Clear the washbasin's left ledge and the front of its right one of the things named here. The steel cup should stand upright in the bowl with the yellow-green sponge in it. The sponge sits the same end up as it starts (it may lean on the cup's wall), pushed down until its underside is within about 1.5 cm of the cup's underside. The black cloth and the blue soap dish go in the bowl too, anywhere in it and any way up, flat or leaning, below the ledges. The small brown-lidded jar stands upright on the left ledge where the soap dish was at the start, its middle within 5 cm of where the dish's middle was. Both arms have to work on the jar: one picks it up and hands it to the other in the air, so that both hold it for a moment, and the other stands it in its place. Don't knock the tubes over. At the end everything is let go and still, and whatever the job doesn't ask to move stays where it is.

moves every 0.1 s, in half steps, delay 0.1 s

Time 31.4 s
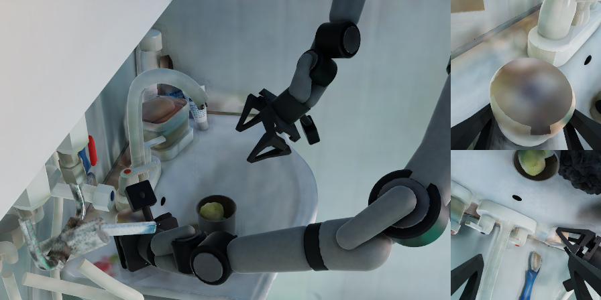C533 R508643476431573503524526407079e577541523 L457672447454542578586500551061e557611388

L498496500
L498496500
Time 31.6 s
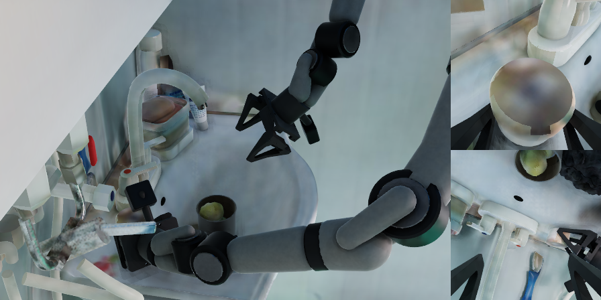C533 R507643476431572504523527406079e577541523 L457671447454542578586500551061e557611388

hold
hold
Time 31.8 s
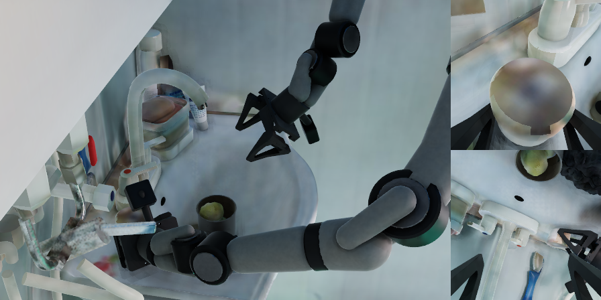C533 R507643476431572504523527406079e577541523 L457671447454541578586500551061e557611388

L500498502500502500521
L500500500500502500521
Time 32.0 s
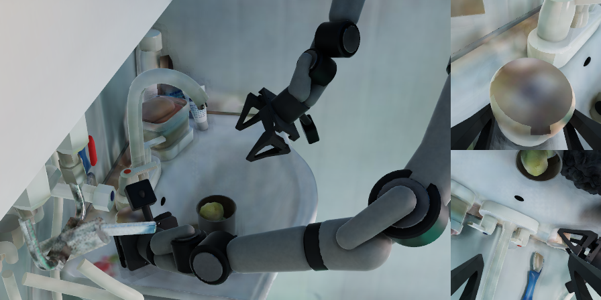C533 R507643476431572504523527406079e577541523 L457671447454541579586500550063e557611388

L500500500500500500517
hold
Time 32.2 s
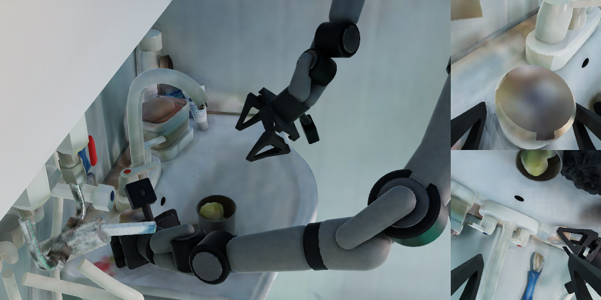C533 R507643476431572504523527406079e577541523 L457671448455541579587500550081e557611388

L502504498
L500504498
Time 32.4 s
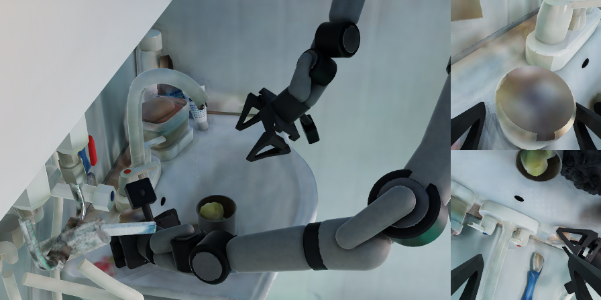C533 R507643476431573504523527406079e577541523 L457671447455541579587500550081e557611388

hold
L512488482
L521476465
L531456437
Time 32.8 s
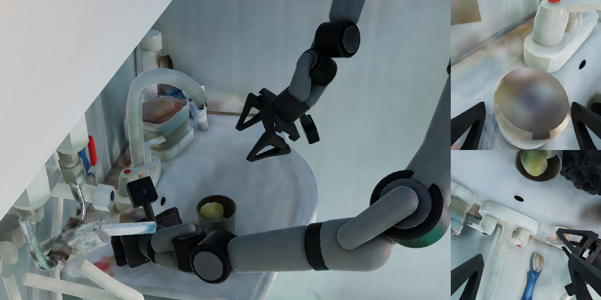C533 R507643476431573504523527406079e577541523 L458668447455540580587500549081e558610386

L539448423
L538448432
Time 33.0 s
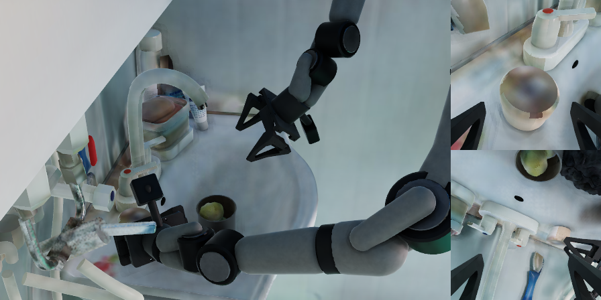C533 R507643476431573504523527406079e577541523 L463662440455539580587500549081e562604378

L532454445
L523464464
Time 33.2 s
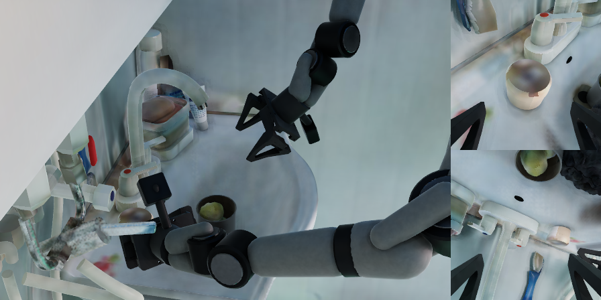C533 R507643476431573504523527406079e577541523 L467658433455541579587500550081e566599372

L515470478
L506484489
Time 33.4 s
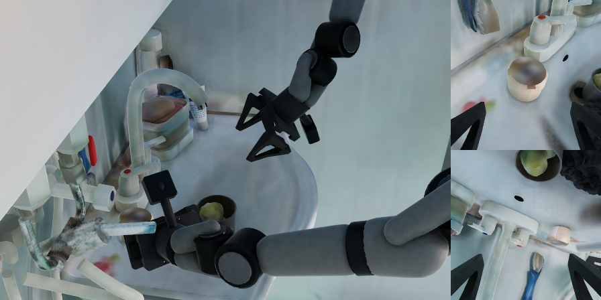C533 R507643476431573504523527406079e577541523 L468654431455541579587500550081e567596370

L504496497
hold
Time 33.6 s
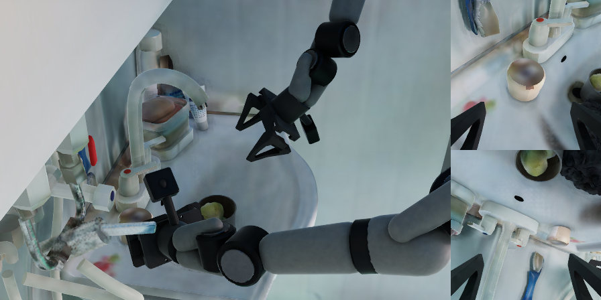C533 R507643476431573504523527406079e577541523 L468654431455541579587500550081e568596369

hold
hold
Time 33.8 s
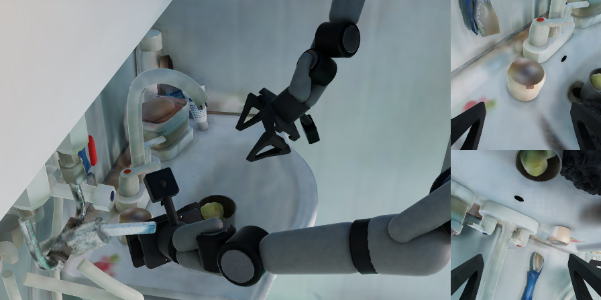C533 R507643476431573504523527406079e577541523 L468654431455541579587500550081e568596369

hold
hold
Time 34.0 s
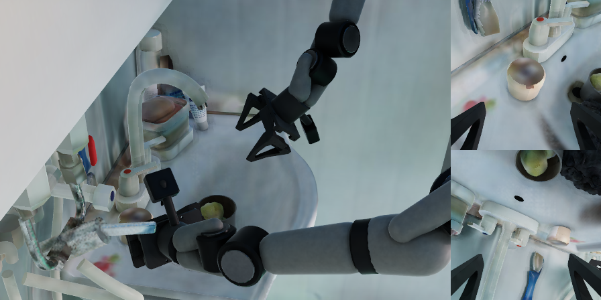C533 R507643476431573504523527406079e577541523 L469654431455541579587500550081e568595369

hold
hold
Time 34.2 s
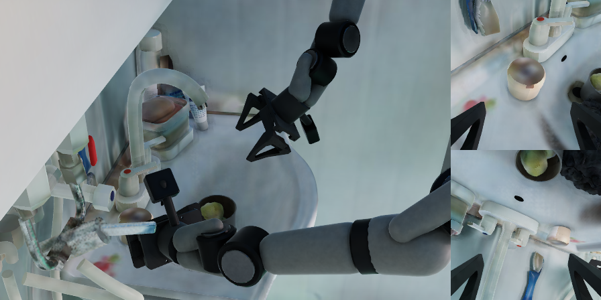C533 R507643476431573504523527406079e577541523 L468654431455541579587500550081e568595369

hold
hold
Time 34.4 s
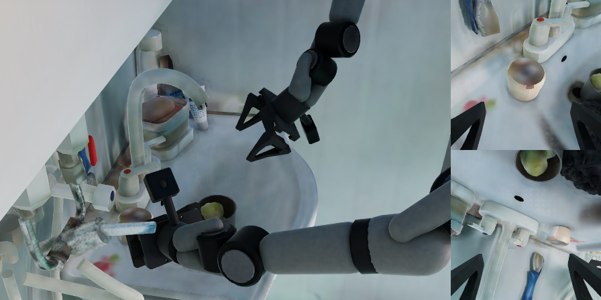C533 R507643476431573504523527406079e577541523 L468654431455541579587500550081e568595369

hold
hold
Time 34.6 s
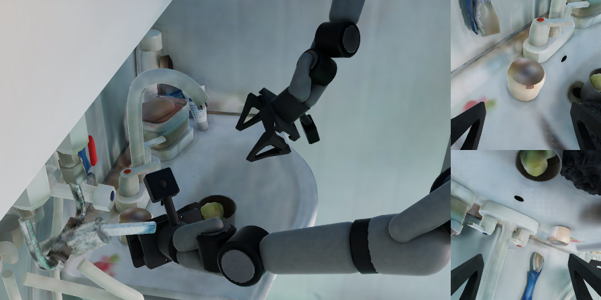C533 R507643476431573504523527406079e577541523 L468654431455541579587500550081e568595369

hold
hold
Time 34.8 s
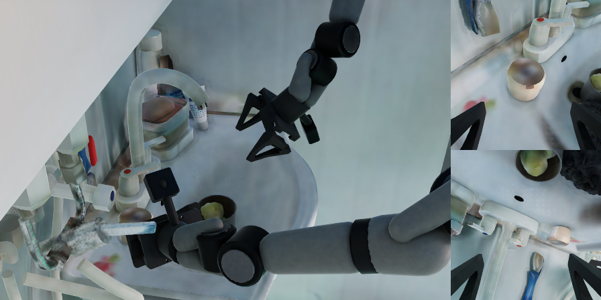C533 R507643476431573504523527406079e577541523 L468654431455541579587500550081e568595369

done
